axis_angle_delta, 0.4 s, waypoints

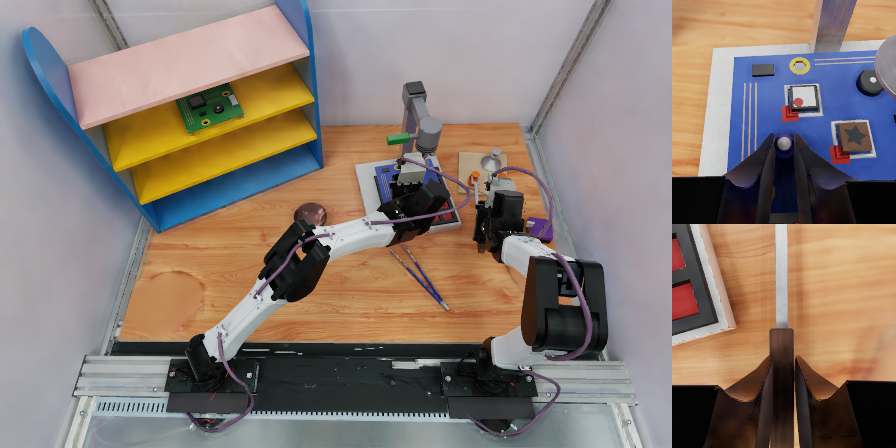R 361 -341 54, 73 -7 -68, -10 -100 0, 16. L 458 -131 104, 95 13 -28, 13 -99 0, 14. Camera -180 -12 966, 52 4 -85, 2 -100 -4

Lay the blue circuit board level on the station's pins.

right position: 1.0 -0.1 0.1; rotation: 0.84 -0.34 -0.43 0.1; gripper: 0.0
left position: -0.1 -0.1 -0.4; rotation: 0.61 -0.55 -0.57 0.9; gripper: 0.0
